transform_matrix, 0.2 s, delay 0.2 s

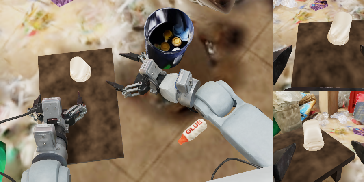R 477 46 210, 58 77 -26, 79 -61 -2, 89. L 431 205 224, 82 -12 -56, -15 -99 -2, 101. Camera 108 66 1175, 29 -7 -96, -22 -97 0
right matrix: 0.170 0.794 0.584 0.477 0.197 -0.608 0.770 0.046 0.966 -0.016 -0.259 0.210; gripper: 0.089
left matrix: 0.547 -0.150 0.824 0.431 -0.097 -0.989 -0.115 0.205 0.831 -0.017 -0.555 0.224; gripper: 0.101

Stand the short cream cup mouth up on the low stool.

right matrix: 0.122 0.845 0.521 0.484 0.186 -0.536 0.824 0.073 0.975 -0.004 -0.222 0.207; gripper: 0.088
